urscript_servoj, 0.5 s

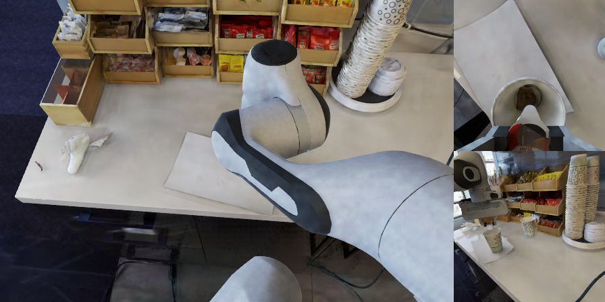R joints -126 41 120 -154 -42 122 22, 376 -30 159, 0 0 -100, 76 -65 0, 29. Camera -6 4 804, 49 5 -87, 9 -100 0
servoj([-2.2015, 0.7212, 2.0989, -2.6817, -0.7281, 2.1235, 0.3862])
rq_move(160)

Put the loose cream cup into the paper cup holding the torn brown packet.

servoj([-2.1571, 0.6599, 2.0200, -2.7074, -0.7671, 2.2163, 0.4062])
rq_move(173)
